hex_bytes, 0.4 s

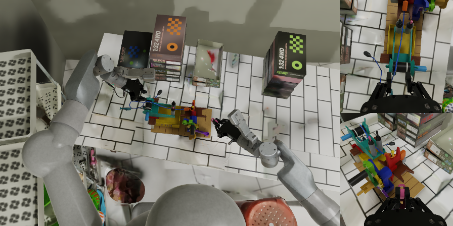R 207 1061 396, -58 48 66, 75 -1 66, 8. L -92 1024 498, 52 85 0, -1 1 -100, 25. Camera 1236, 1 93 38, 100 -2 0

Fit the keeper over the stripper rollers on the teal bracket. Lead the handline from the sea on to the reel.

800800800800800800FFF77C7E67A47FD7E47E9A15
